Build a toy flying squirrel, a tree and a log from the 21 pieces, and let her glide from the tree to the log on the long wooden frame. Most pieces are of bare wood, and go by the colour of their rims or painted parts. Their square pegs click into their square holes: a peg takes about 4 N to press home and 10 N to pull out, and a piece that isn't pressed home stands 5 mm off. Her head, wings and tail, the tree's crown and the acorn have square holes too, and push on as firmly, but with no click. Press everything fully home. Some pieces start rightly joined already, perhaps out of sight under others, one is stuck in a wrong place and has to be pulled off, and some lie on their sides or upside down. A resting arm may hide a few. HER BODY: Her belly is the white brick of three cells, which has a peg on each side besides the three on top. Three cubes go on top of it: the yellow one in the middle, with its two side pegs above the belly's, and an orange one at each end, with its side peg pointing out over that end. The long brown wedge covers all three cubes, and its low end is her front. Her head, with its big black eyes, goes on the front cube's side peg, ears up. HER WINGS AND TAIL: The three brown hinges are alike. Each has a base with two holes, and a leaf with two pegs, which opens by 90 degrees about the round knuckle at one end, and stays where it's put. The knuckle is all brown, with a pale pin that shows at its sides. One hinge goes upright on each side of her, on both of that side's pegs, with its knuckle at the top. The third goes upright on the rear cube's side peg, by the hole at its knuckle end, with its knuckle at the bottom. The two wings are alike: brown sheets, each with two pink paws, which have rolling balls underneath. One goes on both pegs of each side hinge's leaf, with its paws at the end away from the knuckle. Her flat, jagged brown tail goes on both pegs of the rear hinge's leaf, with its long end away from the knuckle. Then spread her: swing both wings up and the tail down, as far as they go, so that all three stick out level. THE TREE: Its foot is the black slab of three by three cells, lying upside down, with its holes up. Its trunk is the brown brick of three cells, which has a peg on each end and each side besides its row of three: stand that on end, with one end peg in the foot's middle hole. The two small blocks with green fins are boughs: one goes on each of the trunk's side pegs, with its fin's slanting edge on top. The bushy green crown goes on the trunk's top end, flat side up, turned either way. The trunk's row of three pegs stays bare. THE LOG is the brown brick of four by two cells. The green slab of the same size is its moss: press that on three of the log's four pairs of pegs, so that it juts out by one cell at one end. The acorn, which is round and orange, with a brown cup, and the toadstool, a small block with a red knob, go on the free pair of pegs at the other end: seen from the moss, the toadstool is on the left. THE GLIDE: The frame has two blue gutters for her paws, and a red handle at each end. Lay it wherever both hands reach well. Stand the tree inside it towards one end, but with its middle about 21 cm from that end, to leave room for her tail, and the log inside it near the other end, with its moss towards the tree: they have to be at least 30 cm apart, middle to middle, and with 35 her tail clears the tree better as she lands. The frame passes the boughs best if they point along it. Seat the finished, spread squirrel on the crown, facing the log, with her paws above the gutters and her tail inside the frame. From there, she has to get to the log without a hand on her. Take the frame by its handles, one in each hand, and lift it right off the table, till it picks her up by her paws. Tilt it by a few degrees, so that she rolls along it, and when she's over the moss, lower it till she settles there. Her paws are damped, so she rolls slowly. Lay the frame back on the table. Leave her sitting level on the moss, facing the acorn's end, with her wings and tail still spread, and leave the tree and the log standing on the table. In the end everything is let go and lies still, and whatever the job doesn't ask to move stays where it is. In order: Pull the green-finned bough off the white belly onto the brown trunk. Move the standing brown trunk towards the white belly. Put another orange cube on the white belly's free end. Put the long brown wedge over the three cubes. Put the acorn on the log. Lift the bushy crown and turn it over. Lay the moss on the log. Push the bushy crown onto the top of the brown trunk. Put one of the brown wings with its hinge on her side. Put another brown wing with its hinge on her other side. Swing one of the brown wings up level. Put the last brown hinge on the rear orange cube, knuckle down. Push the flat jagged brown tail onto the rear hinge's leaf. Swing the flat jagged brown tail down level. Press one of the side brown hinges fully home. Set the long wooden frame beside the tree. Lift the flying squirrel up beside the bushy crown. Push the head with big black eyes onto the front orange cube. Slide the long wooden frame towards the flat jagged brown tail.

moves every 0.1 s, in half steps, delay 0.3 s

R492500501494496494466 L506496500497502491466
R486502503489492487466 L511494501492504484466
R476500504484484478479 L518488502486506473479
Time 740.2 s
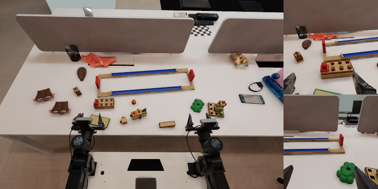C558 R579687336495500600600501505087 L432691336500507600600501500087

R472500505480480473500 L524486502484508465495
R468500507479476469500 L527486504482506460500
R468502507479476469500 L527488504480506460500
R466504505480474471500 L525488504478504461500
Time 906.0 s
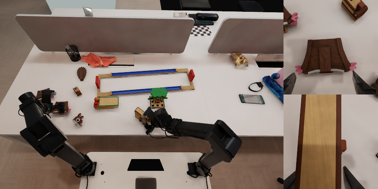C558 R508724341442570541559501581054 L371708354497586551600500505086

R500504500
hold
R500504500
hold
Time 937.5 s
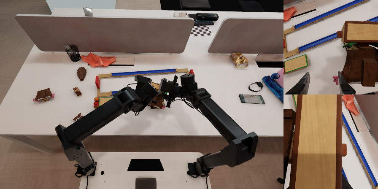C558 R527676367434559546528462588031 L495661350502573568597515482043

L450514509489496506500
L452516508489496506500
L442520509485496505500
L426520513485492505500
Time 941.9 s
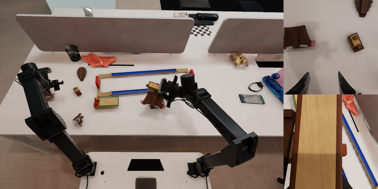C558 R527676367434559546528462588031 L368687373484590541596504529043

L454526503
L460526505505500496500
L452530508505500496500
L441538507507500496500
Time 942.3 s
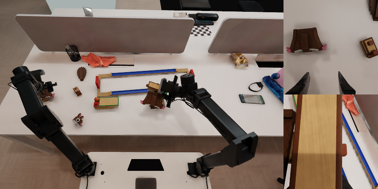C558 R527676367434559546528462588031 L356691373483589543595503532043

L459530503504500494500
L472528510505502496500
L475530515505502496500
L478534516505502496500
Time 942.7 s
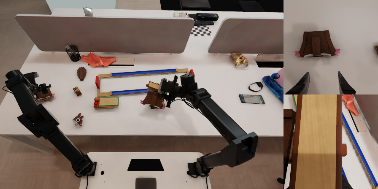C558 R527676367434559546528462588031 L345697373482588544594502535043

L480530509
L484522510
L495514510503502497500
L501516508502502495500
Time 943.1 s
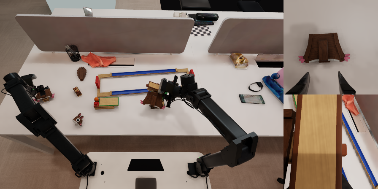C558 R527676367434559546528462588031 L340702375481587545594502535043

L501518510502502495500
L501522510502502495500
L501520510502502495500
L502518512502502495500
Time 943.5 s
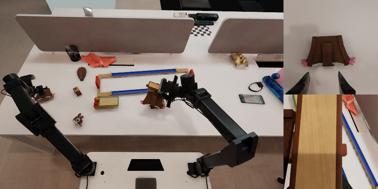C558 R527676367434559546528462588031 L338704376481587546594502535043

L503520509502502495500
L505514509502502495500
L508508506502502495500
L510510503502502493500
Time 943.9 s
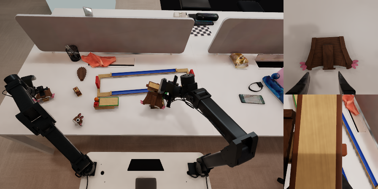C558 R527676367434559546528462588031 L337706377481587546594502535043

L510508505502502493500
L510508505502502493500
L510508503501502496500
L507506502
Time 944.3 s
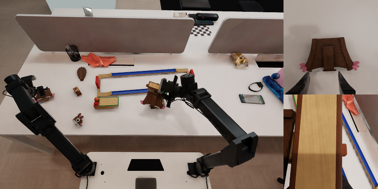C558 R527676367434559546528462588031 L337706377481586547594502535043

L504504501
L503502501
hold
hold
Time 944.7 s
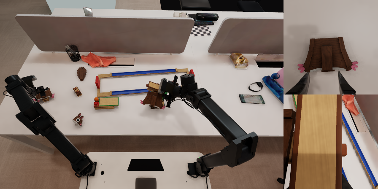C558 R527676367434559546528462588031 L338707377482586547594501534043

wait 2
L497518510
L496530518
L496526518
L493518517
L488512515
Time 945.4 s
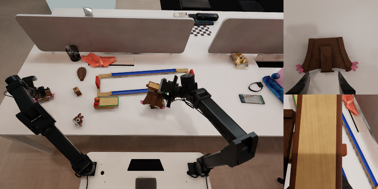C558 R527676367434559546528462588031 L338711378484587546594500534043

L487516513
L491512510
L492508509
L492506509
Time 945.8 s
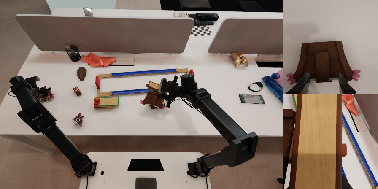C558 R527676367434559546528462588031 L338714381484587547594500533043

L491508510
L492508507
L494506506
L494504506
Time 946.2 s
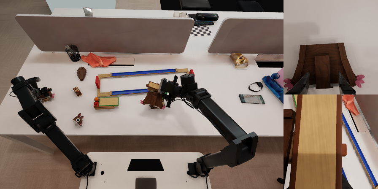C558 R527676367434559546528462588031 L337717382484587547594499533043

L493502504
L494498502
L494498502
L494498502
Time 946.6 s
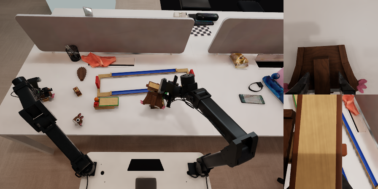C558 R527676367434559546528462588031 L337719383484587547594500533043

L494498500
L496498499
L498498501
hold
hold
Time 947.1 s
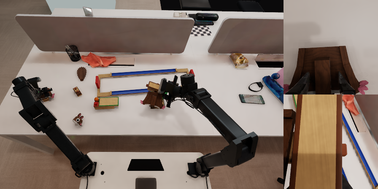C558 R527676367434559546528462588031 L336718383483587547594500534043

hold
L500498500500500500460
R500502500 L500500500500500500460
R500502500 L500500500499500498470
L500500500499500498479
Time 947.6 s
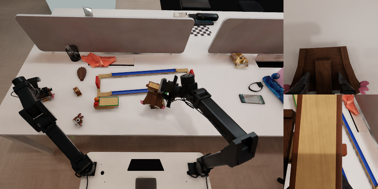C558 R527676367434559546528462588031 L336718383483587547594500534030

L502500499502500499479
L500500500502500499479
R503500501504496494490 L501482502
R504498501511490490490 L503464501
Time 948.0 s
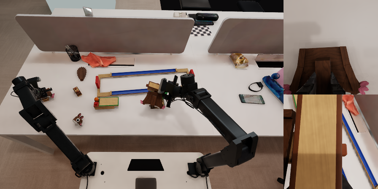C558 R527676367434558547528462588031 L336718383483587547594500534022

R509500497517482482490 L519448512503508501490
R511502496520478478490 L537442521503516501490
R509502495513484483490 L531456517503514501490
R507502496512486485490 L543464526505520502490
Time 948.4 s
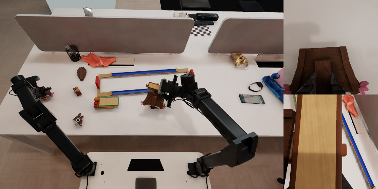C558 R527676367434559546521455587031 L336714384483587547594500534022

R509502495514486485490 L553472531506524504490
R509502495513484483490 L562474534506528504490
R511502494513482483490 L571472541510532503490
R511502494515482482490 L569472540510532505490
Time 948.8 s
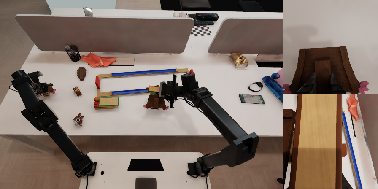C558 R528676366435561545507446584031 L344709388488586549597500523022

R508504493513482483490 L563474536510532505490
R508502493513482483490 L564472533510530505490
R510502492513480483490 L570472531510532505490
R510504492513482483490 L567472528510530505490
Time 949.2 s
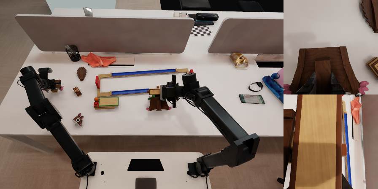C558 R530676365436563544492438578031 L357706396497584554600501504022

R510502492514480485490 L571472529512532504490
R510502492513480483490 L572472526512532504490
R508502491514480485490 L567474523512530504490
R509502490514480485490 L571472522513530506490
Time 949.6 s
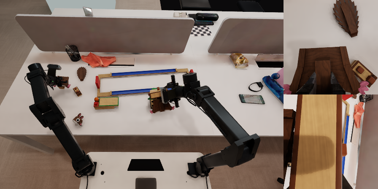C558 R531676364437565543477432570031 L370703401506582557599503485022

R509504490513480483490 L573472522513532506490
R509504489511480483490 L572472520512530504490
R509502490511480483490 L573472515514530504490
R509504490511480483490 L574472513514532504490
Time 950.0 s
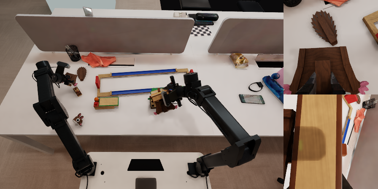C558 R532675364438567542463428559031 L383700405515579559594506468022

R509504490512480485490 L572470513514530504490
R511506488511480483490 L575472510513530502490
R511506488511478483490 L576472506513532502490
R511506488509480484490 L573472504513530502490
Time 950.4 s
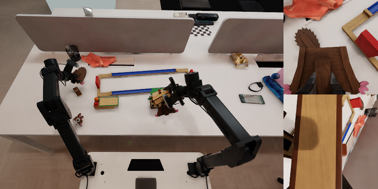C558 R533675363439568541450427547031 L397697407525576560587510452022

R511506488509478484490 L575472502516530503490
R511506488509478484490 L576472499516532503490
R508508487509478484490 L572472501515530501490
R508508487509478484490 L573472496515530501490
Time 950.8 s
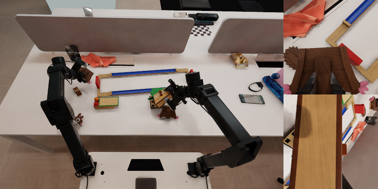C558 R534674362440570539438429533031 L411694408534573559577514438022

R510508486509478484490 L578472492517532500490
R510508486510480486490 L573472492517530500490
R510508486509478484490 L575470489517530500490
R510506486509476484490 L576472487517530500490
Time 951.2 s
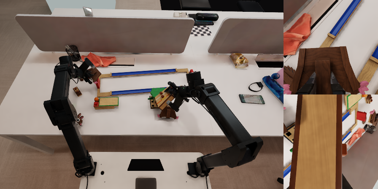C558 R535674360441572538429432518031 L425691407544569557564520426022

R512508485507478485490 L571472486516530499490
R510510486507478485490 L573472484516530499490
R509510484507476485490 L573472479518532498490
R510510486507478485490 L569472480518530498490
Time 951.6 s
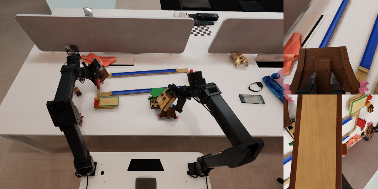C558 R537673359442573537422437502031 L438688405554565553550526418022

R510510486507478485490 L571472478518530498490
R509508484507476485490 L571472473518530498490
R509508484508478487490 L567472473516530499490
R510510486504480488490 L568472470518530496490
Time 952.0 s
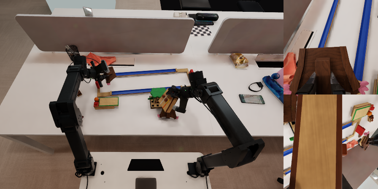C558 R538673358443575535418444486031 L451685401562561549535533413022

R510510486502482489490 L568474464518530496490
R508510487501486491490 L564474465518528496490
R505510490498492494490 L564472465520530495490
R503510490497496497490 L563472462520530495490
